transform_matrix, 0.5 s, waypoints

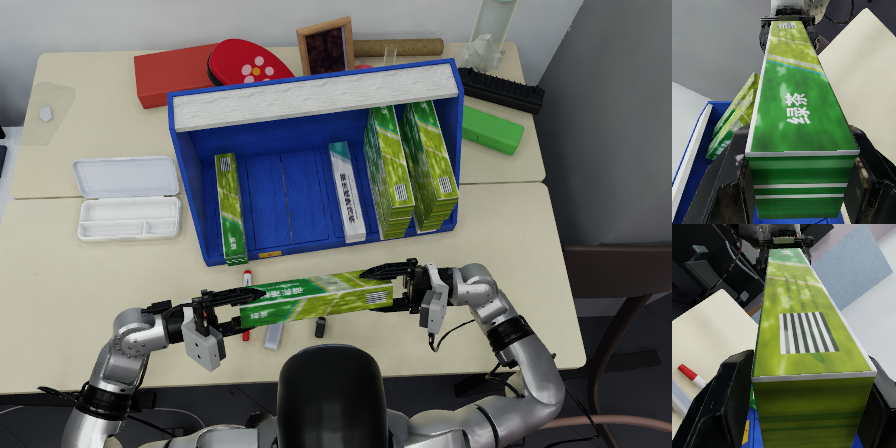R 227 -59 246, -8 100 6, 62 0 78, 46. L 200 98 266, 25 -95 -17, -61 -2 -79, 36. Camera -12 6 1035, 40 -3 -91, -3 -100 1
right matrix: -0.780 0.621 -0.079 0.227 -0.098 0.003 0.995 -0.059 0.619 0.783 0.059 0.246; gripper: 0.046
left matrix: -0.751 -0.613 0.246 0.200 -0.297 -0.020 -0.955 0.098 0.590 -0.790 -0.167 0.266; gripper: 0.036

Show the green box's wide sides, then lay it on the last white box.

right matrix: -0.784 0.615 -0.084 0.226 -0.100 0.008 0.995 -0.056 0.612 0.789 0.055 0.246; gripper: 0.024
left matrix: -0.750 -0.614 0.246 0.201 -0.297 -0.020 -0.955 0.097 0.591 -0.789 -0.167 0.265; gripper: 0.060
